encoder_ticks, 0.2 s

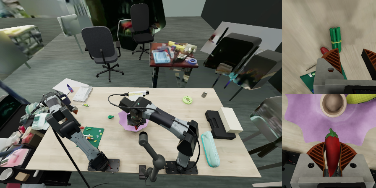R joints 58 100 103 -82 6 46, 201 44 202, 17 11 -98, 22 -97 -7, 29. L joints 47 121 107 -71 5 -15, 304 552 97, 12 1 -99, 87 -48 10, 51. Camera -130 -7 877, 66 3 -75, 3 -100 -1
2713,3189,3221,1112,2112,2571,29,2586,3430,3271,1236,2100,1882,51

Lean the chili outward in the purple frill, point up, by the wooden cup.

2713,3189,3221,1112,2112,2571,24,2589,3455,3289,1240,2071,1830,50
